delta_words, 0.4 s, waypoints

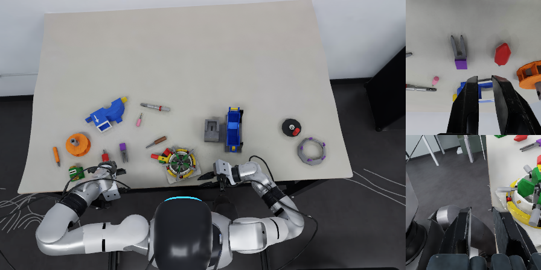R -12 977 183, -95 28 -16, -9 23 97, 20. L -315 971 243, -14 85 51, -97 -2 -24, 13. Camera 1051, -1 94 34, 100 1 0

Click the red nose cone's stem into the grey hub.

R tipaway 0 open 1 L left 36 down 34 away 10 tipaway 8 ccw 2 tipleft 1 close 1
